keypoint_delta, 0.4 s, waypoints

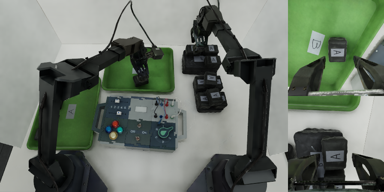R 237 633 586, -1 100 7, 1 -7 100, 66. L -34 670 448, 4 100 0, 33 -1 -94, 66. Camera 746, -2 90 44, 100 2 0

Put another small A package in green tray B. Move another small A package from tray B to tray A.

R500518501500499493501500502 L504546504490500494489499503
